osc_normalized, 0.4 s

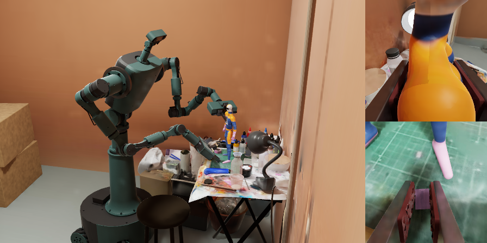R 686 -7 17, 63 38 -68, 52 -85 1, 12. L 721 59 241, 60 -76 -25, -79 -62 0, 33. Base. Camera 1148 -1611 844, -36 87 -34, 92 39 0

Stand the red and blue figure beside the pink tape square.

[-0.001, 0.002, -0.003, 0.008, 0.001, 0.002, 0.37, 0.001, -0.002, 0.011, -0.016, -0.019, -0.005, -0.11, 0.000, 0.000, 0.000]
